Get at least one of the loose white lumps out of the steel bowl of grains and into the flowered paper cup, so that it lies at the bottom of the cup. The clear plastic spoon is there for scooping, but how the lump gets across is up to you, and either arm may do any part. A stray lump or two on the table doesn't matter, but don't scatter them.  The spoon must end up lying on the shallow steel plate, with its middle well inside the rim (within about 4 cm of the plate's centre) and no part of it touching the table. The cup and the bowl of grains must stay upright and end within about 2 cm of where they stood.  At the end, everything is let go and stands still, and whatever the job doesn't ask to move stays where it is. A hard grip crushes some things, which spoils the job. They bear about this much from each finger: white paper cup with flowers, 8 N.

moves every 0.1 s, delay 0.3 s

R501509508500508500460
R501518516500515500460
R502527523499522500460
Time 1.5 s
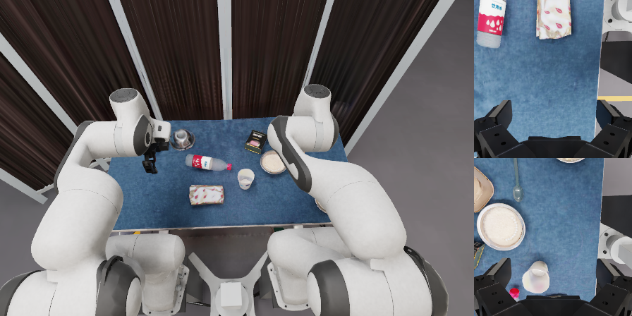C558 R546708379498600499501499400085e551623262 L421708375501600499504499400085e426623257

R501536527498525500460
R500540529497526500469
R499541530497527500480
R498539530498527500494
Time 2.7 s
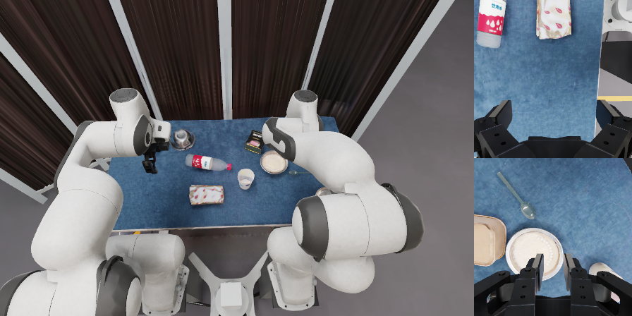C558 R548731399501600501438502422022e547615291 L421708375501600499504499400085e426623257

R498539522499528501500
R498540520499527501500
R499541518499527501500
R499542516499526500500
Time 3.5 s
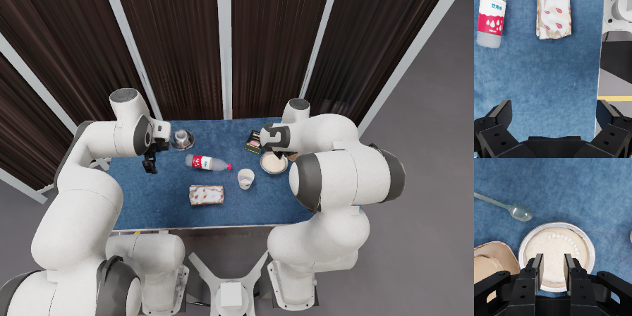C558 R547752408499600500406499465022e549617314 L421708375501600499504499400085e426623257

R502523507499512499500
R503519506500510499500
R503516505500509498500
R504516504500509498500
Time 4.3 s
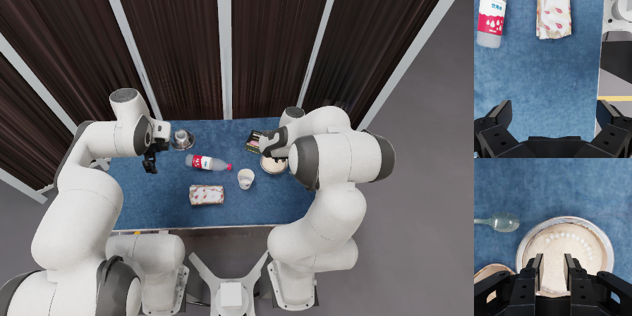C558 R547764410499600500400499492022e551621326 L421708375501600499504499400085e426623257

R503515503499506499500
R502512503500504498500
R502509504
R501507503
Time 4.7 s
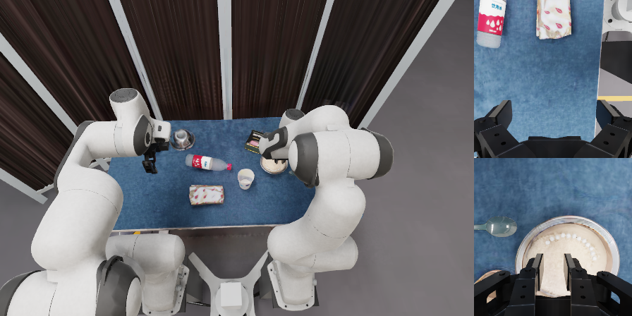C558 R547767410499600500400499498022e551622328 L421708375501600499504499400085e426623257

R501506503
R501506503
R501506503
R501506503
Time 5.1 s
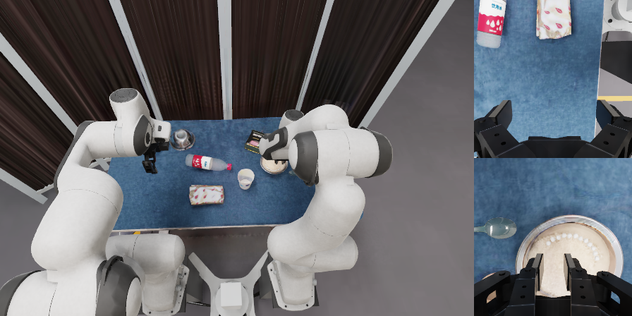C558 R547767411499600500400499500022e551622329 L421708375501600499504499400085e426623257

R501506502
R501506502
R501505502
R501503502
R501502501
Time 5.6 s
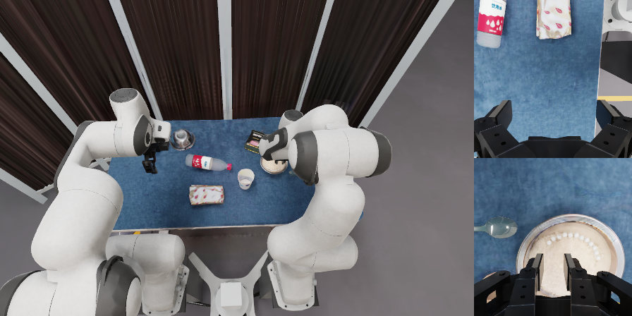C558 R548768411500600500400500500022e551622330 L421708375501600499504499400085e426623257

R501502501
R500502501
R500502501
R500502501
R501502500
R501502500
R501502500
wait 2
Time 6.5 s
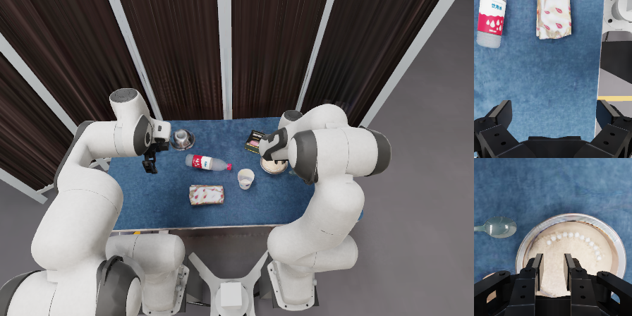C558 R548768411500600500400500500022e551623331 L421708375501600499504499400085e426623257

R500508500
R500513500500499500500
R500514500
R500515500499498500500
R500513500
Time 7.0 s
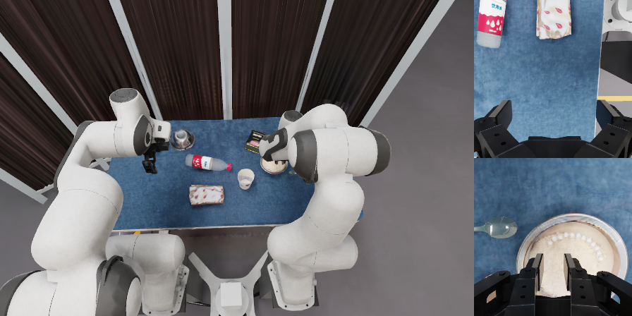C558 R548770411501600500400501500022e551623332 L421708375501600499504499400085e426623257

R501511501
R501510501
R500508500
R499507499
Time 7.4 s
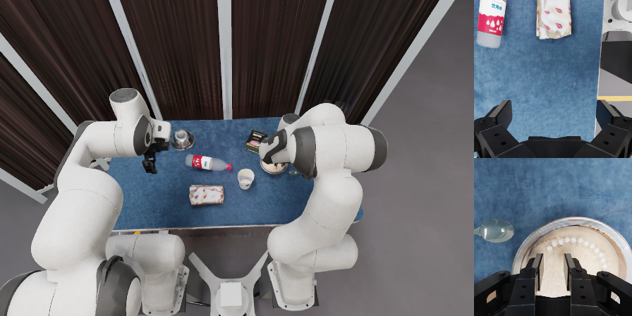C558 R548774411501600500400501499022e552625335 L421708375501600499504499400085e426623257

R498505499
R498505498
R499503499
hold
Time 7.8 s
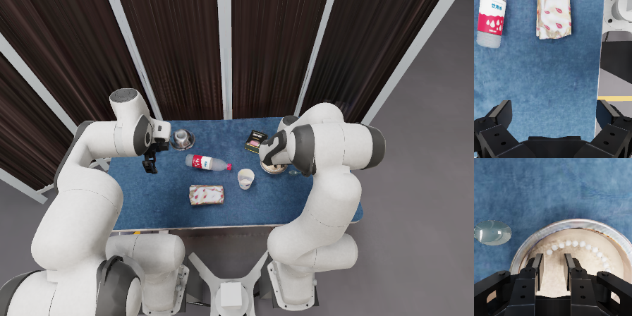C558 R548777411501600499400501498022e552626337 L421708375501600499504499400085e426623257

hold
hold
hold
R500503499
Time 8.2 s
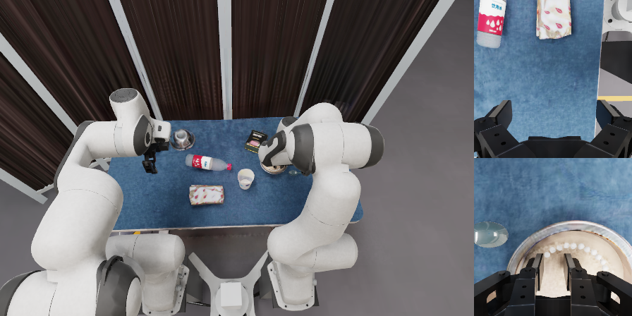C558 R547777410501600499400501498022e552627338 L421708375501600499504499400085e426623257

R500506499
R500507499
R500508499
R500505499500499501478
R500504499500499501478
R500504499500500501479
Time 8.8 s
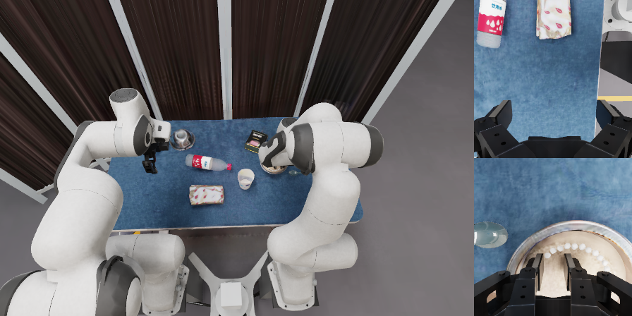C558 R547779410501600500400501498022e552627339 L421708375501600499504499400085e426623257

R500505497499500501494
R500505497499499501495
R500505497499499500495
R500504497
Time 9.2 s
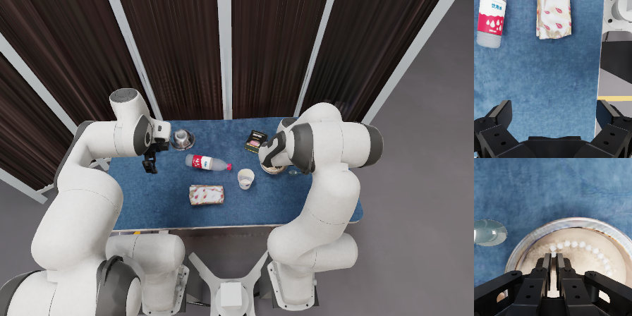C558 R547778411501600501400501498005e552627339 L421708375501600499504499400085e426623257

R500504497
R500504497
R500504497
R500485497
R500466497
R498447496499494501495
R496429495499489501495
R485427490500485501495
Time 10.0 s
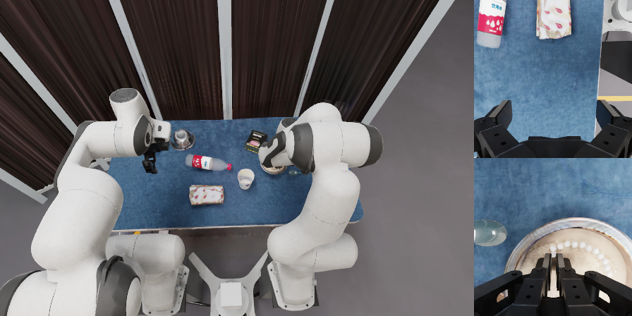C558 R548778411501600500400501498005e551626337 L421708375501600499504499400085e426623257

R475432484501484502495
R463451477500485503495
R456469470500485503495
R458482469499487503495
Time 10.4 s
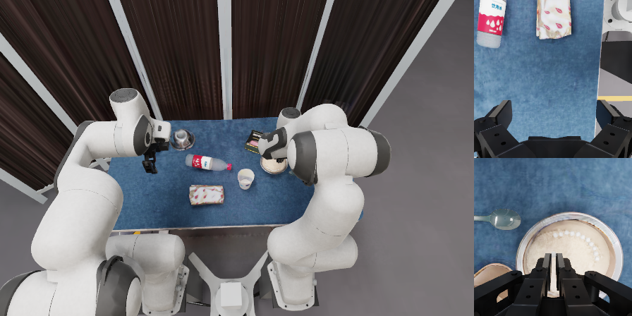C558 R546761412503600500401503486005e550621327 L421708375501600499504499400085e426623257

R457490468499488503495
R457492469499489503495
R456492470499489503495
R455491470499488503495
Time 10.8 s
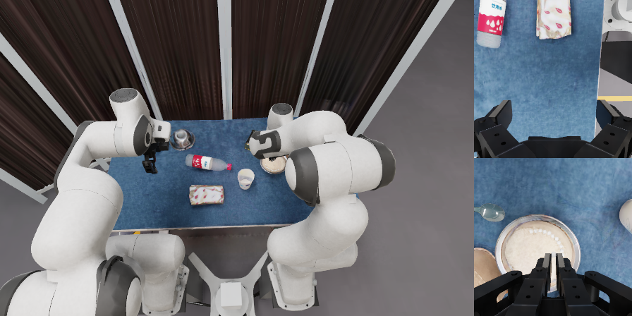C558 R534755406503600501404503473005e547618317 L421708375501600499504499400085e426623257

R457490471500488502495
R462490473500489502495
R473490478500492502495
R479493480500493502495
